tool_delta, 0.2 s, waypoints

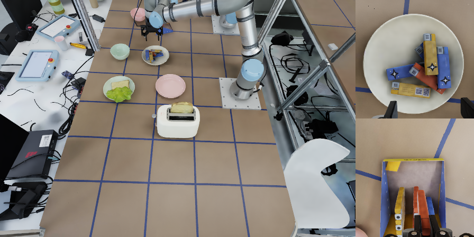R -40 845 1406, -25 96 -9, 34 0 -94, 12. L -129 867 1103, -2 100 -1, -99 -2 -15, 79. Camera 999, 5 87 49, 100 -5 0

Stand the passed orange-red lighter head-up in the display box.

R509494534500500500488 L509530518493500500509
